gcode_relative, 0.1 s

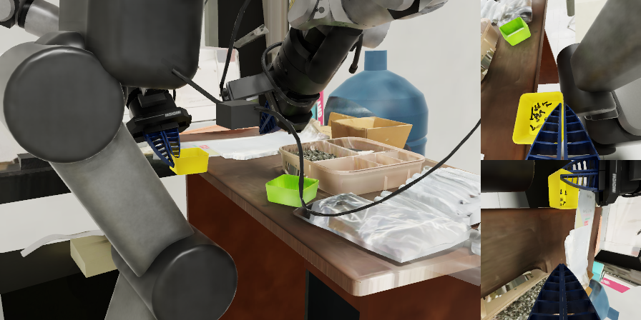R 202 -1 86, 9 73 -67, 8 67 74, 0. L 67 101 22, -3 -77 -64, -99 13 -11, 2. Camera -297 -723 267, 51 82 -26, 85 -53 0

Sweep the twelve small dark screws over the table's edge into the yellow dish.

T2 G91 G1 X15.9 Y-5.2 Z5.3 A0.1 B-0.1 C0.0 S0.0
